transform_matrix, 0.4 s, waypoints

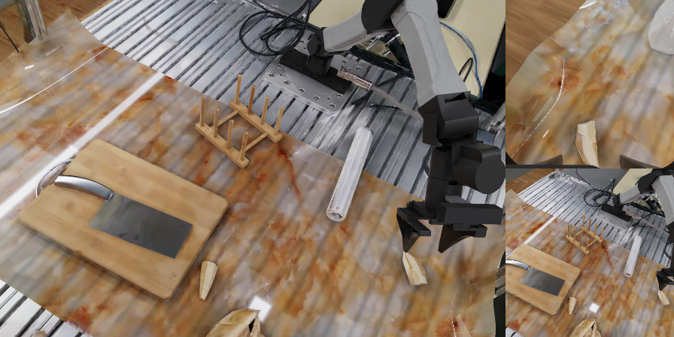R 398 400 87, 53 37 -76, 52 -85 -5, 66. Camera 935 235 800, -56 -21 -80, -50 85 13
matrix: 0.663 0.524 0.534 0.398 0.371 -0.850 0.373 0.400 0.650 -0.049 -0.758 0.087; gripper: 0.066

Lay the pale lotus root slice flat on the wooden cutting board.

matrix: 0.662 0.576 0.479 0.384 0.469 -0.817 0.334 0.396 0.584 0.004 -0.812 0.077
